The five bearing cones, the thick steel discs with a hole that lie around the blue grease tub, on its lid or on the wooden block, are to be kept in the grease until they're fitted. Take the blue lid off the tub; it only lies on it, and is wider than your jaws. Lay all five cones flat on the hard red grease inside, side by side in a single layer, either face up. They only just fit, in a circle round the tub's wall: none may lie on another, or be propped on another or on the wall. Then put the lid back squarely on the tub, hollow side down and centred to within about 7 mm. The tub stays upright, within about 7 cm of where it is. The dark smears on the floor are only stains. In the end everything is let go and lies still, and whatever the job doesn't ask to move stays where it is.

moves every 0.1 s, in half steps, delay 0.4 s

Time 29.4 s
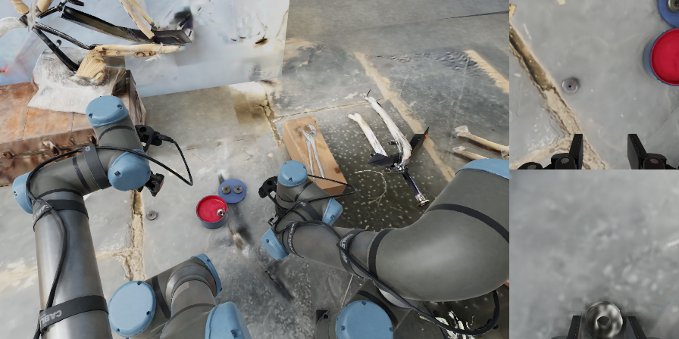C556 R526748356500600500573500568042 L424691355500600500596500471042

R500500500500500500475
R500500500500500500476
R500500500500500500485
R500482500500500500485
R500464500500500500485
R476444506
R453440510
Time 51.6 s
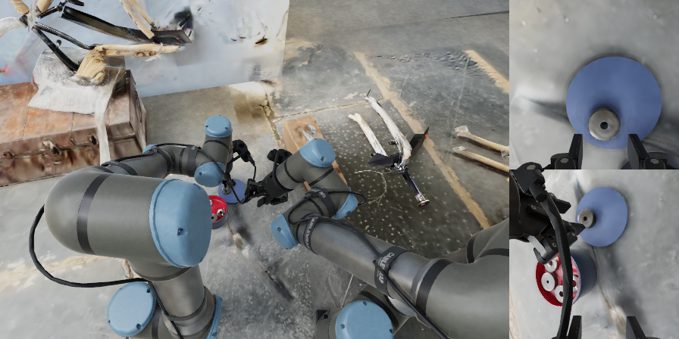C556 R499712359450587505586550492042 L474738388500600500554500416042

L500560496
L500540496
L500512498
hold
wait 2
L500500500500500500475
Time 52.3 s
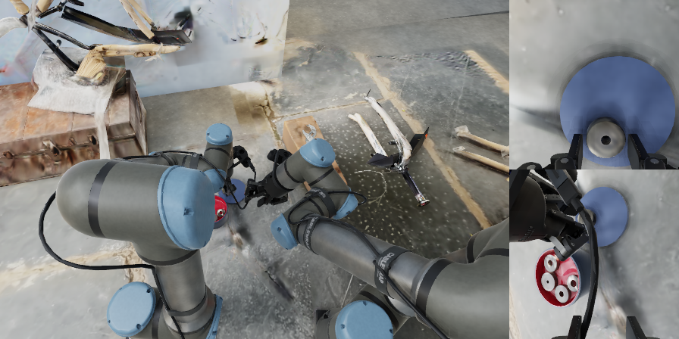C556 R499712359450587505586550492042 L474745388500600500554500416042

L500500500500500500475
L500500500500500500477
L500500500500500500484
L500482500500500500484
L500464500500500500484
L500422502500484500490
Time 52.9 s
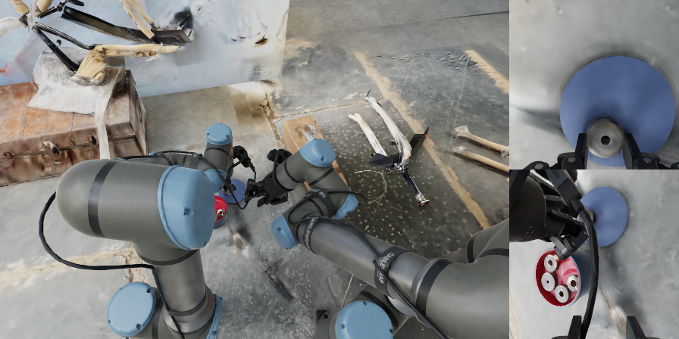C556 R499712359450587505586550492042 L474746388500600500554500416034

L500394502500468500490
L500418502502472500490
L500464502502488500490
hold
hold
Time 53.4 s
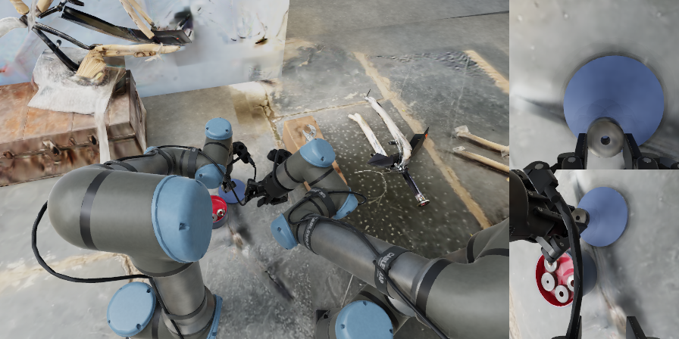C556 R499712359450587505586550492042 L474737388500600499559499419034

hold
L492496477500494500490
L476492420500480500490
L464494368500468500490
L469498378500470500490
L483502437500484500490
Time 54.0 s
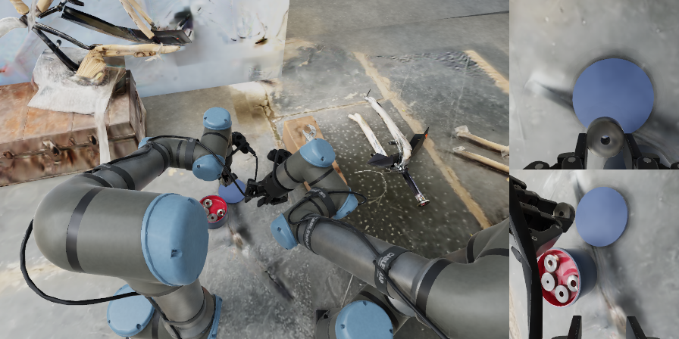C556 R499712359450587505586550492042 L474730388500600500566500425034

L495502482
hold
hold
hold
hold
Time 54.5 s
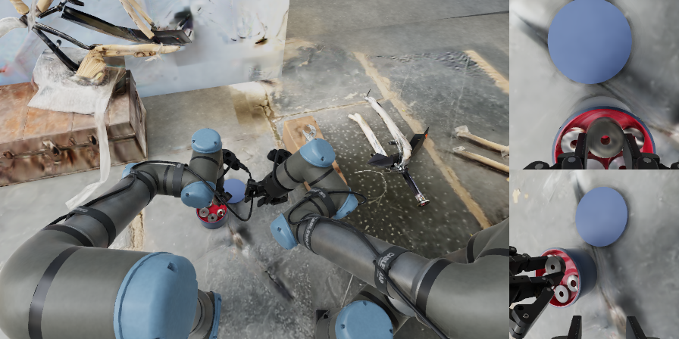C556 R499712359450587505586550492042 L468729368500600500578500437034

L500514500
L500538502
L500548500
L500530500
L500510498
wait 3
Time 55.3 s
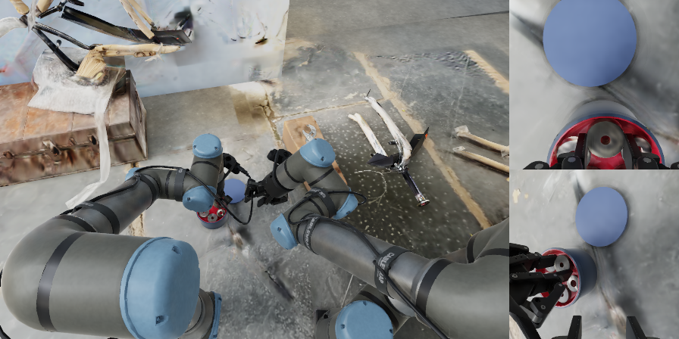C556 R499712359450587505586550492042 L468735368500600500578500437034

L500500500500500500514
L500500500500500500508
L500460500500500500508
L500420500
L500388502
L500390502
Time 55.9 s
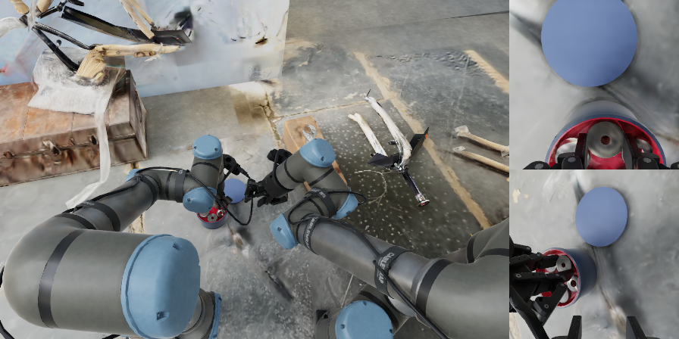C556 R499712359450587505586550492042 L468735368500600500578500437038

L500430502
L500470502
hold
hold
L503516514498490494500
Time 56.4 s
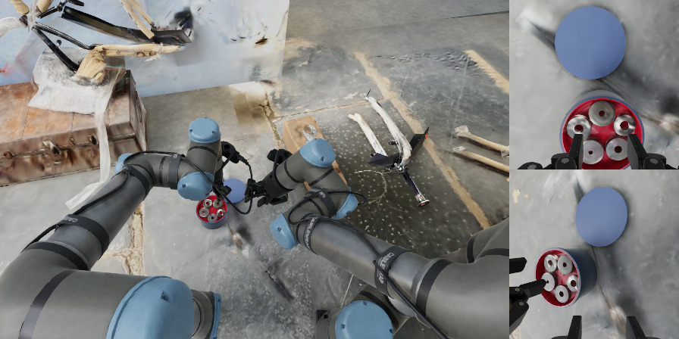C556 R499712359450587505586550492042 L468717368500600500578500437042

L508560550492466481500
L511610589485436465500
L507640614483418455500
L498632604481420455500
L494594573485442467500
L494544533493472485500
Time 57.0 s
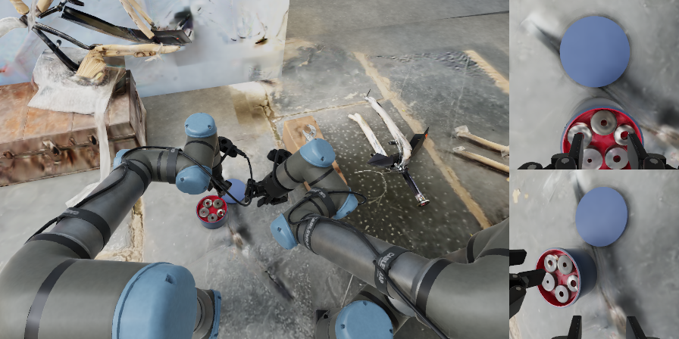C556 R499712359450587505586550492042 L469722373508600498585492448042

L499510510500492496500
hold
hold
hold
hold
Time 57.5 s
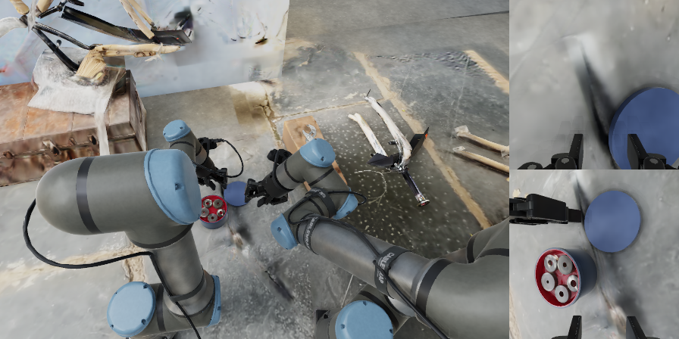C556 R499712359450587505586550492042 L469744390534594497594466492042

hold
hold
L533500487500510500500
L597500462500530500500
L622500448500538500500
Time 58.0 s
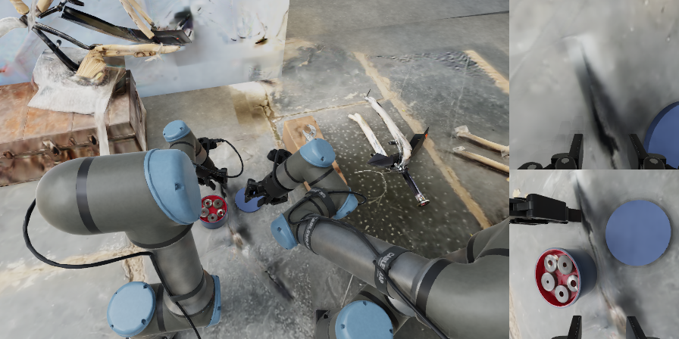C556 R499712359450587505586550492042 L469744390534594497593466492042

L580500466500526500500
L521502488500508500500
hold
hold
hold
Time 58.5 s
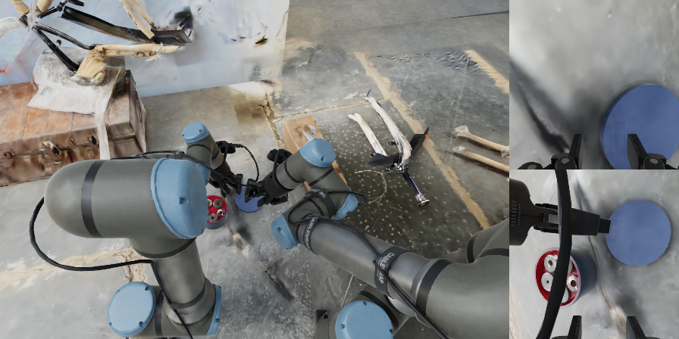C556 R499712359450587505586550492042 L484743384534594492591466477042

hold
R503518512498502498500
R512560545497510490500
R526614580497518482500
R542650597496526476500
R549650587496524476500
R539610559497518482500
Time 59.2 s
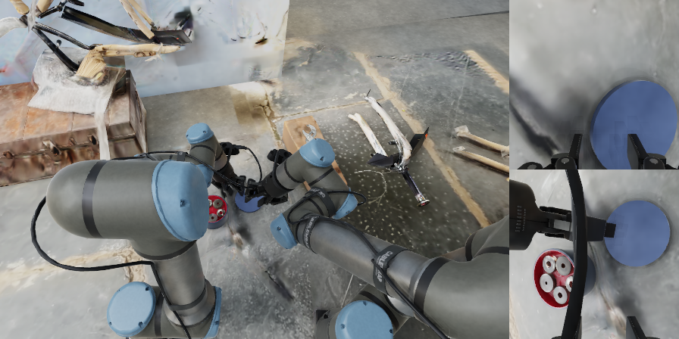C556 R499715360451587505587549491042 L485744383533594491591466475042

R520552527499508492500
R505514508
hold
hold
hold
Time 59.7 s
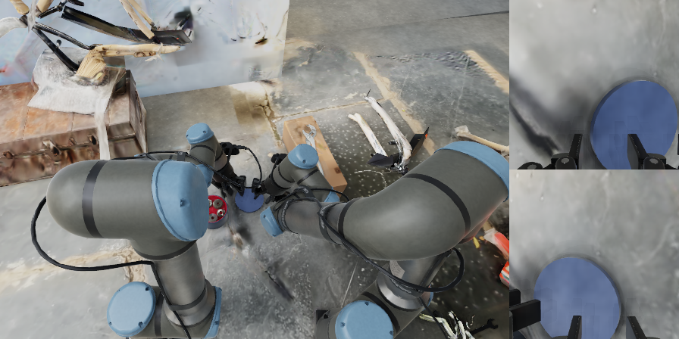C556 R507743377467594509591535476042 L485744383533594491591466475042

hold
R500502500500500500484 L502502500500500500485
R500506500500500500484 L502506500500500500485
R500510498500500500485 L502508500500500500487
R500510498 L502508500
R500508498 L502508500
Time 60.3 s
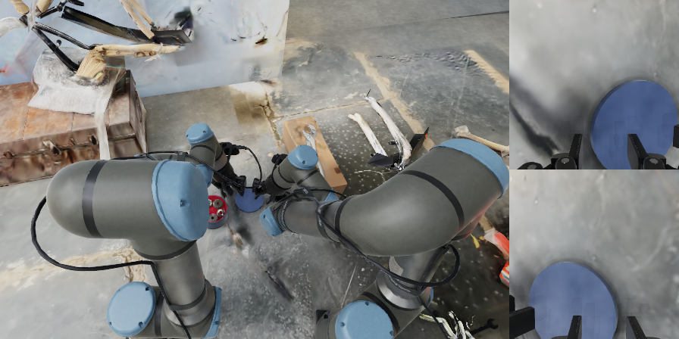C556 R508744378467594509591535476042 L485744383533594491591466475041

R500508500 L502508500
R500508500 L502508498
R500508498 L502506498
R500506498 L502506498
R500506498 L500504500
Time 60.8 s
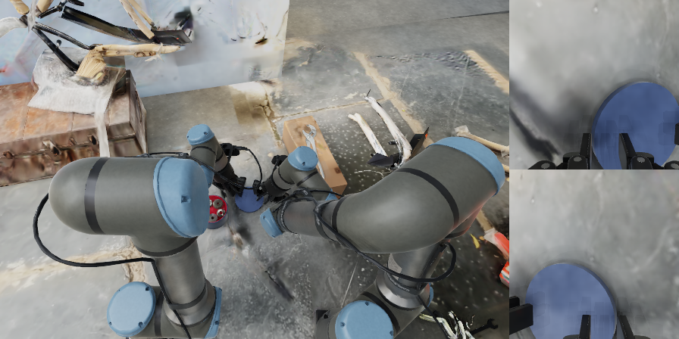C556 R507745378467594509591535475026 L486745384533594491591466475027

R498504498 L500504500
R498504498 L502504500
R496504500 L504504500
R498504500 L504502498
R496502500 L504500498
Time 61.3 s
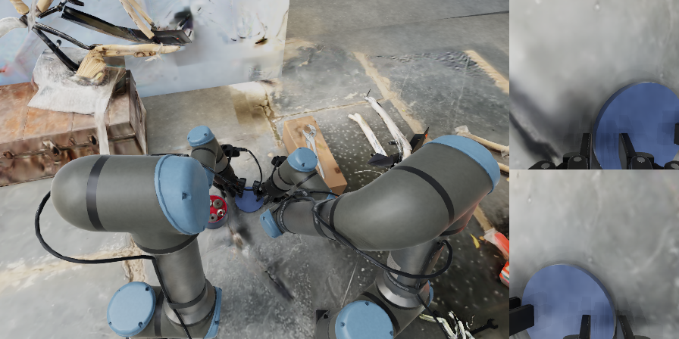C556 R507746378467594510591535475026 L486747383533594491591466475027

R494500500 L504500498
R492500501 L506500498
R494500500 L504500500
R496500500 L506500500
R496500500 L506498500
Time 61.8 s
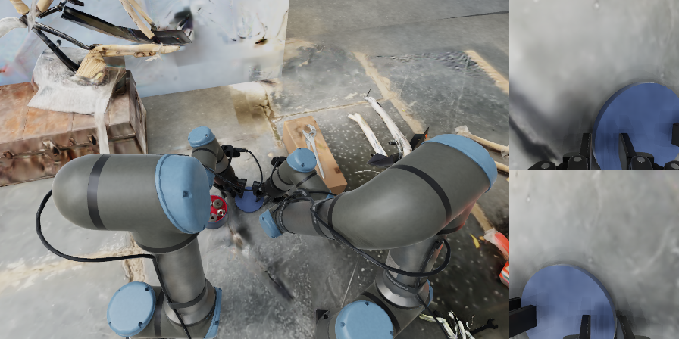C556 R507747378467594509591535475026 L486747383533594491591466475027

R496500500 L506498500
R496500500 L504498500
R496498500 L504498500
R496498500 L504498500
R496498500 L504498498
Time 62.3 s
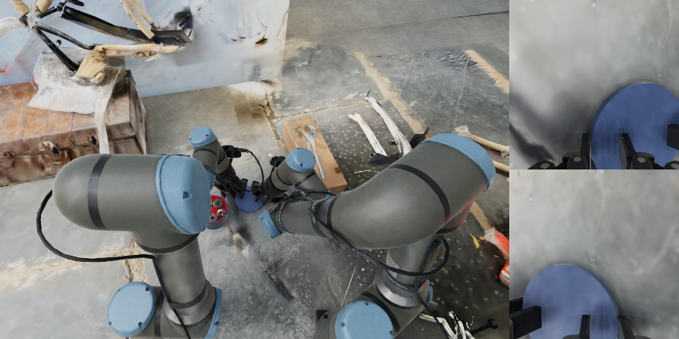C556 R506747378467594509591534475026 L487747383533594491591466475027

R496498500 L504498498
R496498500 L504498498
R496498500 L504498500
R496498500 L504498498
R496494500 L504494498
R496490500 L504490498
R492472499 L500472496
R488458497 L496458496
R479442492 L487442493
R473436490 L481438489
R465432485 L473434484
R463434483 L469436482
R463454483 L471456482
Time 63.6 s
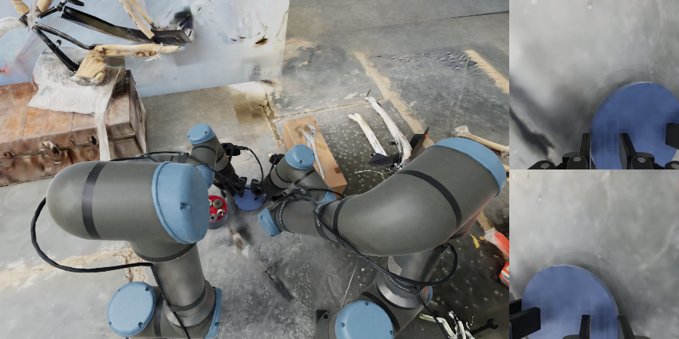C556 R505742377467594509591534475026 L486742382533594491591466475027

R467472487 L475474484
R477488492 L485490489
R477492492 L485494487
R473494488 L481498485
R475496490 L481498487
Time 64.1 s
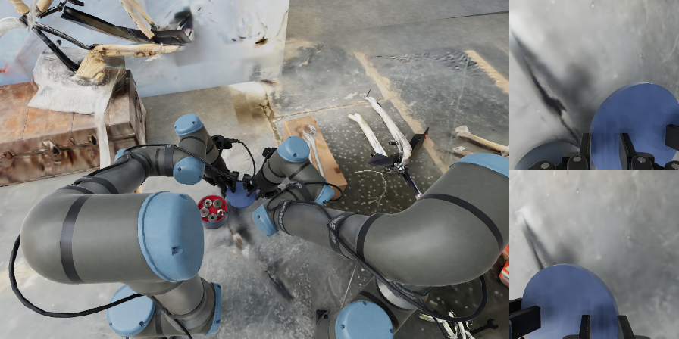C556 R499730374467594509591534475026 L479730379533594491591466475027

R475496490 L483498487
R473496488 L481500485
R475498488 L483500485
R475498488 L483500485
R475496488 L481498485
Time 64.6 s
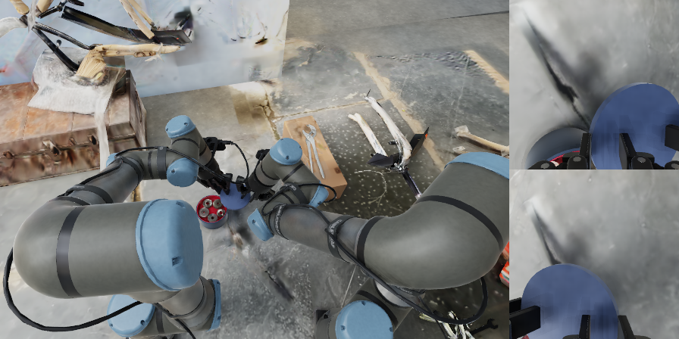C556 R494729371467594509591534475027 L475729377533594491591466475027

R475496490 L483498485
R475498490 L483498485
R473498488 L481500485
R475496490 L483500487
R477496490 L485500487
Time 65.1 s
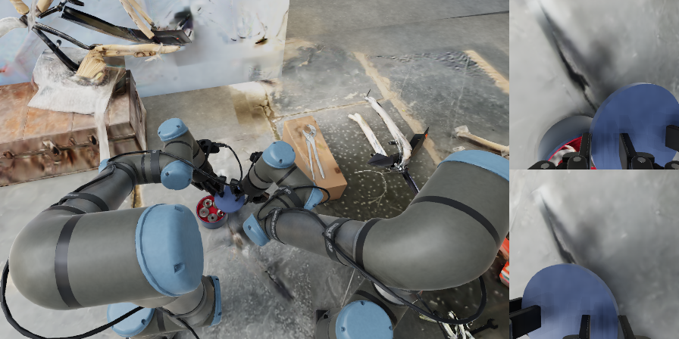C556 R489729369467594509591534475027 L470729374533594491591466475027

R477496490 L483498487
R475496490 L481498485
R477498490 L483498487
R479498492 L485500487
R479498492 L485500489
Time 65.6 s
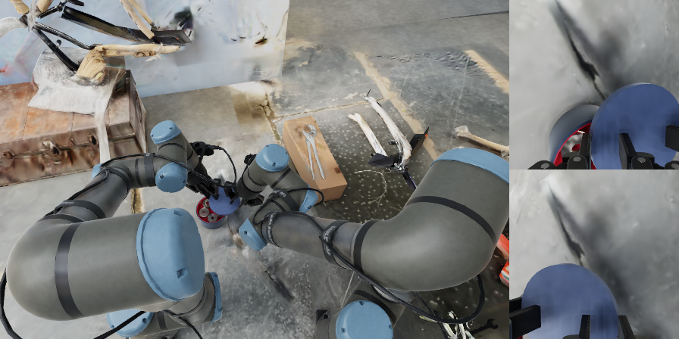C556 R485729366467594509591534475027 L465729372533594491591466475027

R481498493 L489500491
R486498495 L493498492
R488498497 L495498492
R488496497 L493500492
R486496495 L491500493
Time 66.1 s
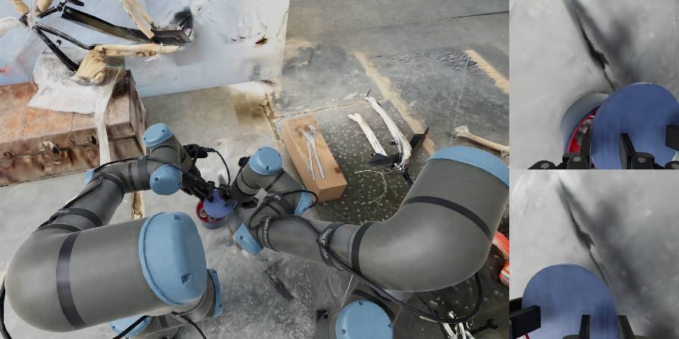C556 R480729364467594509591534475027 L461729369533594491591466475027

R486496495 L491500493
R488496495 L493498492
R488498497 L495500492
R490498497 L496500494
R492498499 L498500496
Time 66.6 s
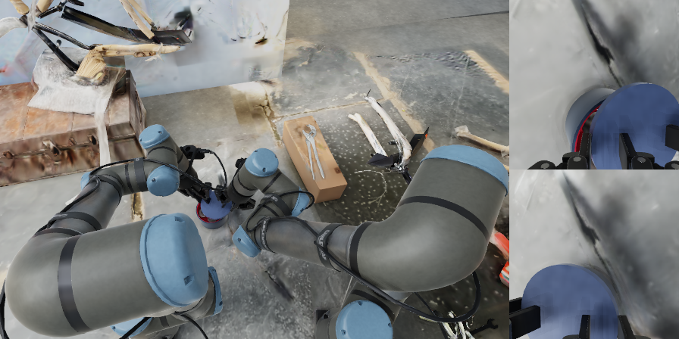C556 R478729363467594509591534475027 L459729368533594491591466475027

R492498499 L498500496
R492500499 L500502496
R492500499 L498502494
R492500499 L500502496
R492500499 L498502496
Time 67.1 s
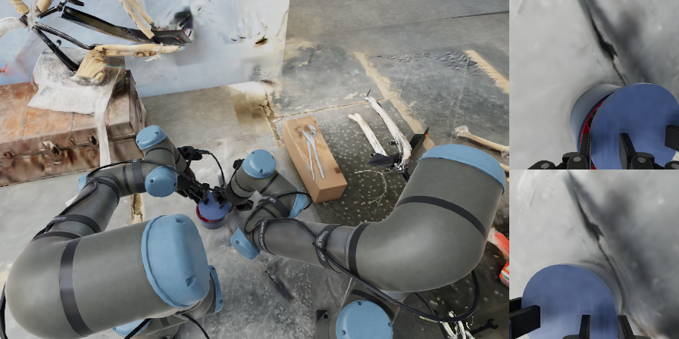C556 R477729362467594509591534475027 L457729367533594491591466475027

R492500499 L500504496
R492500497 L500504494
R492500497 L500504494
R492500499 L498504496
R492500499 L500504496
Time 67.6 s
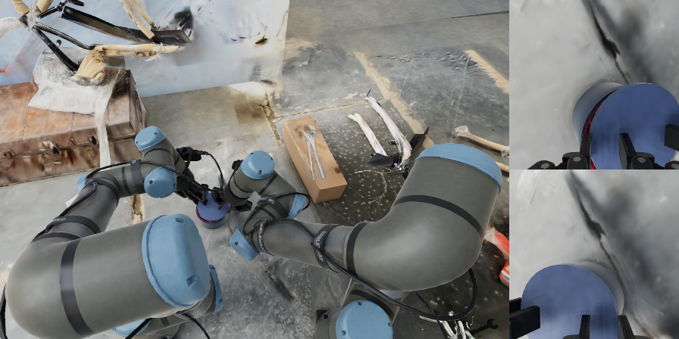C556 R476730362467594509591534475027 L456730367533594491591466475027

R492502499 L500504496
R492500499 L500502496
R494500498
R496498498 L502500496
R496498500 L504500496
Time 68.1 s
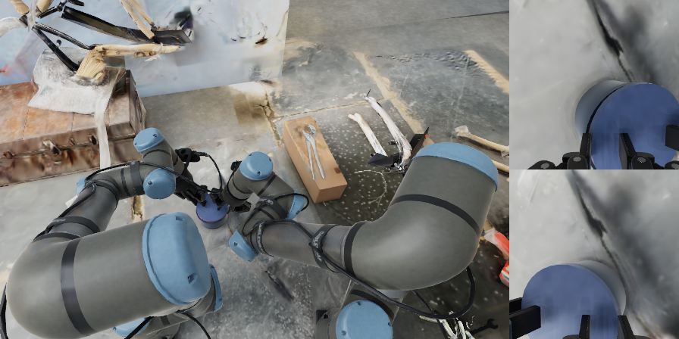C556 R475731361467594509591534475027 L455731366533594491591466475027

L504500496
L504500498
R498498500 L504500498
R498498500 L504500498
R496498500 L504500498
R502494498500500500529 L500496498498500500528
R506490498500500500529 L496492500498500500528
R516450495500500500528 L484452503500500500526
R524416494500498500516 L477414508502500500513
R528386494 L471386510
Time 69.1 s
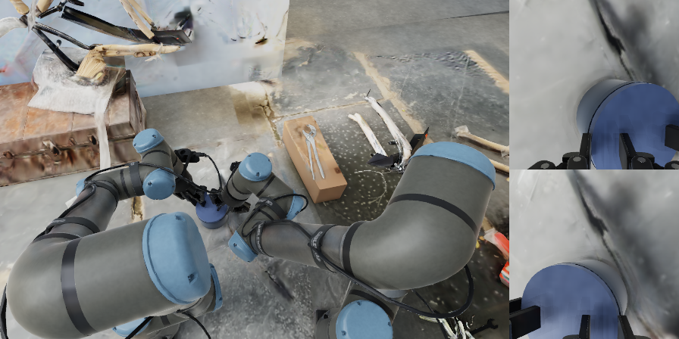C556 R474731361467594509591534475027 L455731366533594491591466475028

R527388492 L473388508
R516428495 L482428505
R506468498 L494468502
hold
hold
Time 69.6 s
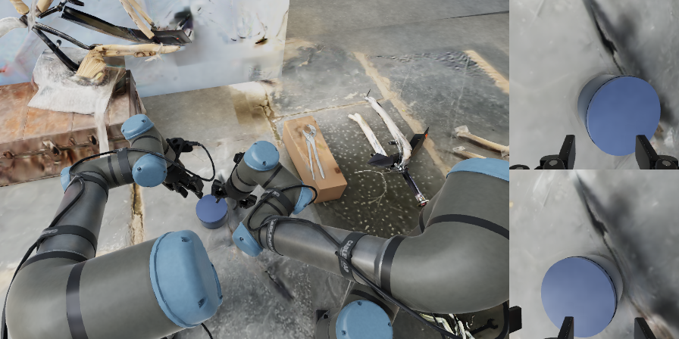C556 R478716360467594509591534476055 L451716367533594491591466475055

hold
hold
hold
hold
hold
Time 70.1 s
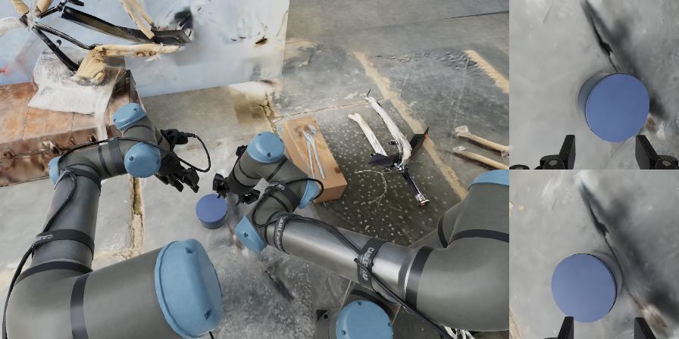C556 R480710359467594509591534476055 L449710368533594491591466475055

hold
hold
hold
hold
hold
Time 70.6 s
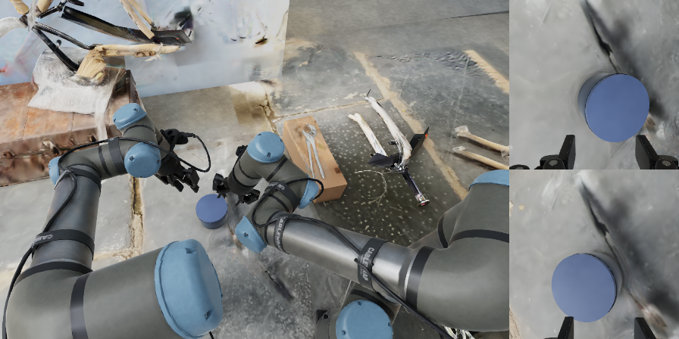C556 R480709359467594509591534476055 L449710368533594491591466475055

hold
hold
hold
hold
hold
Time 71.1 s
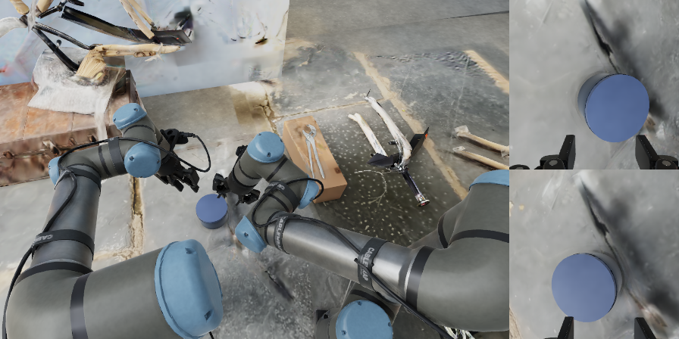C556 R480709359467594509591534476055 L449709368533594491591466475055

done
